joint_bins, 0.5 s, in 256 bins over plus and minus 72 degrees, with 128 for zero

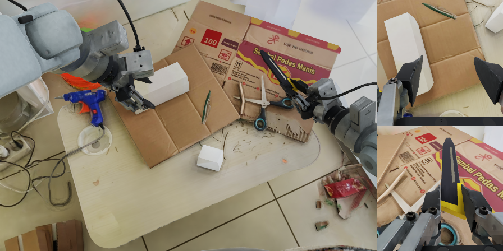R joints -54 32 -7 94 52 0 -4, 539 -251 58, 79 43 -44, 46 -89 -4, 22. L joints 124 60 -65 -88 -75 10 38, 506 81 163, 2 -45 -89, -100 -4 0, 58. Camera 131 47 982, 34 -4 -94, -13 -99 0

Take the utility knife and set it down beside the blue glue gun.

133 134 127 124 122 131 111 1 128 128 128 128 128 128 128 164
